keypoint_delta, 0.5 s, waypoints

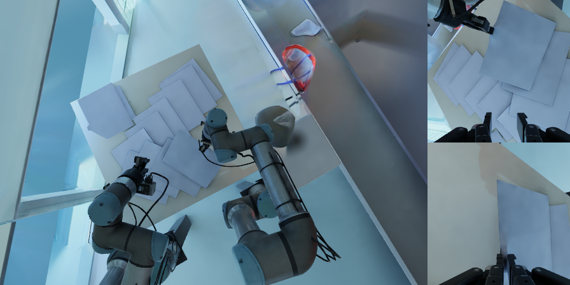R -37 1141 121, -16 96 -24, -53 -28 -80, 9. L -266 924 22, 9 91 41, -20 42 -88, 37. Camera 1286, 0 99 12, 100 0 0

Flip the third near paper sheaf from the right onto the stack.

R436420437454461419468452438 L498509499503499503505503494
